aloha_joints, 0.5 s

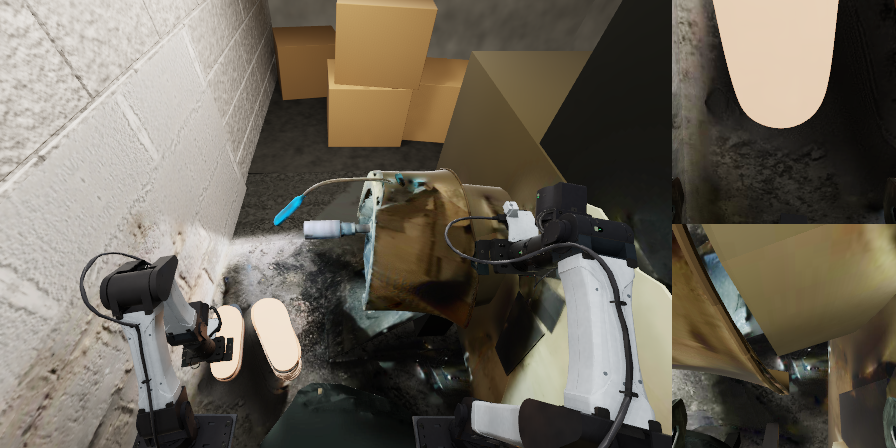R joints -13 78 97 -83 -5 -10, 276 -361 648, 44 -1 -90, -3 -100 0, 98. L joints 12 131 31 13 0 4, 220 357 177, 6 1 -100, 15 -99 0, 98. Camera -81 0 1170, 66 -2 -75, 0 -100 3
[0.211, 2.290, 0.545, 0.229, 0.003, 0.064, 0.99, -0.231, 1.357, 1.688, -1.456, -0.088, -0.182, 1.00]

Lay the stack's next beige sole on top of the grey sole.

[0.197, 2.262, 0.535, 0.163, -0.003, 0.049, 1.00, -0.231, 1.357, 1.688, -1.456, -0.088, -0.182, 1.00]
